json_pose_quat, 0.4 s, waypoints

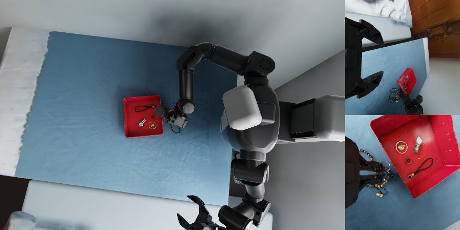R 393 -31 29, 23 -24 -94, -31 -94 16, 3. L 267 445 233, 74 -32 -60, -38 -93 3, 92. Camera 348 179 1253, 2 -18 -98, -99 -13 0
{"right": {"position": [0.393, -0.031, 0.029], "rotation": [0.104, 0.975, -0.147, 0.132], "gripper": 0.003}, "left": {"position": [0.267, 0.445, 0.233], "rotation": [0.099, 0.879, -0.166, 0.437], "gripper": 0.092}}

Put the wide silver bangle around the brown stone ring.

{"right": {"position": [0.387, -0.032, 0.072], "rotation": [0.100, 0.975, -0.148, 0.133], "gripper": 0.000}}
